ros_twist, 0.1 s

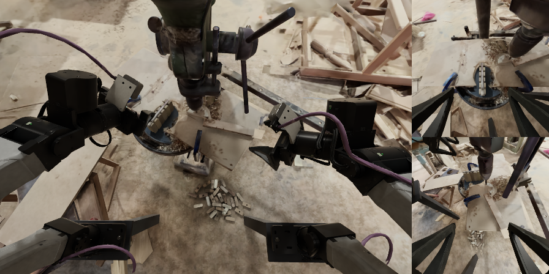R 264 -166 168, 38 70 -61, 84 -53 -9, 88. L 348 176 168, 64 -33 -70, -52 -85 -7, 89. Camera 96 -15 612, 35 0 -94, 1 -100 1

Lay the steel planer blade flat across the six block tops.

right_twist: {linear: {x: 0.000, y: 0.000, z: 0.000}, angular: {x: 0.00, y: 0.00, z: 0.00}}
right_gripper: {position: 0.088}
left_twist: {linear: {x: 0.007, y: -0.005, z: 0.000}, angular: {x: 0.00, y: 0.00, z: 0.00}}
left_gripper: {position: 0.090}
